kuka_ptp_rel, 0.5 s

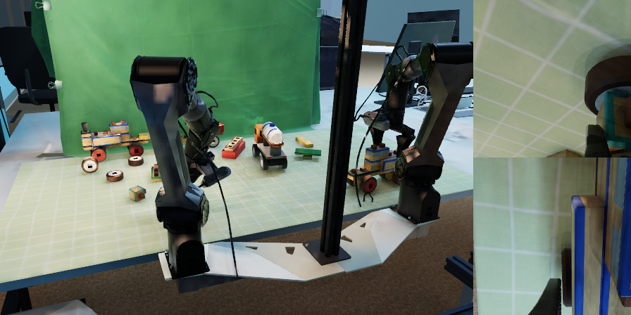R joints -20 69 -43 2 68 -117, 174 -354 111, 0 -1 -100, 99 11 0, 83. L joints -31 71 -27 40 33 90, 243 242 62, 49 11 -86, -43 89 -13, 32. Camera -689 424 499, 88 -31 -36, -33 -94 0

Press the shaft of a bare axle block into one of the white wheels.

R: GRIP(83.4)
L: PTP_REL {A1 0.04, A2 0.92, A3 0.02, A4 0.23, A5 0.01, A6 -0.63}
L: GRIP(53.3)
